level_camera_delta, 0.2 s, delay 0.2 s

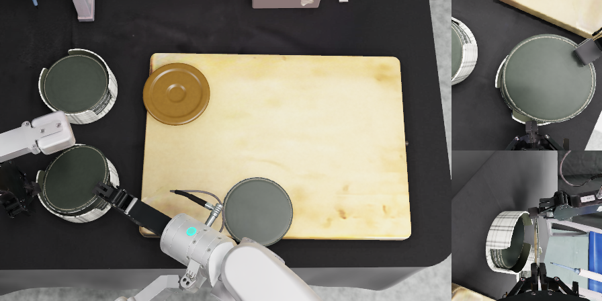R -187 791 182, -80 34 49, -29 -94 18, 3. L -302 829 194, 24 97 10, 40 0 -91, 0. Camera 873, -2 96 29, 100 2 0

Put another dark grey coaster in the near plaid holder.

R498507499500500500497 L499505498500500500500
